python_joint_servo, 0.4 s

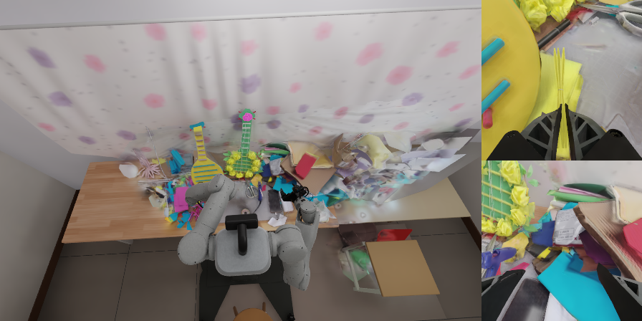R joints -118 -79 125 -135 -4 48 50, 364 -302 174, 80 20 -57, 26 -96 3, 82. L joints 174 117 -53 -104 170 -52 -55, 419 143 35, 38 -48 -79, -78 -63 0, 7. Camera -110 0 1374, 49 -1 -87, -5 -100 -2
right.servo_j([-2.067, -1.377, 2.175, -2.357, -0.075, 0.840, 0.877])
right.gripper.move(0.082)
left.servo_j([3.037, 2.046, -0.931, -1.810, 2.963, -0.911, -0.962])
left.gripper.move(0.007)

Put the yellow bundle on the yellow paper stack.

left.servo_j([3.057, 2.037, -0.927, -1.788, 2.964, -0.911, -0.958])
left.gripper.move(0.000)
